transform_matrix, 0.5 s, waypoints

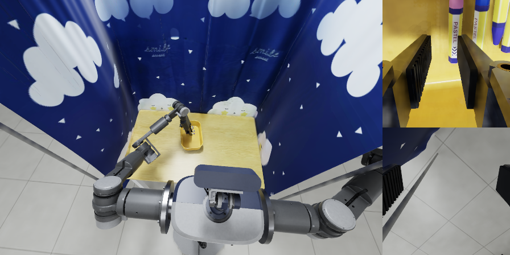R 343 -487 407, -3 2 -100, 65 -76 -4, 74. L 579 133 37, 0 -26 -97, 100 -1 0, 22. Camera -74 75 1154, 53 4 -85, 8 -100 0
right matrix: 0.757 0.653 -0.026 0.343 0.653 -0.757 0.024 -0.487 -0.004 -0.036 -0.999 0.407; gripper: 0.074
left matrix: 0.006 1.000 -0.003 0.579 0.966 -0.007 -0.260 0.133 -0.260 -0.001 -0.966 0.037; gripper: 0.022

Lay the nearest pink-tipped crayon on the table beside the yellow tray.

right matrix: 0.758 0.652 -0.026 0.344 0.653 -0.757 0.025 -0.487 -0.004 -0.036 -0.999 0.407
left matrix: 0.006 1.000 0.000 0.580 0.964 -0.006 -0.264 0.134 -0.264 0.002 -0.964 0.036; gripper: 0.035
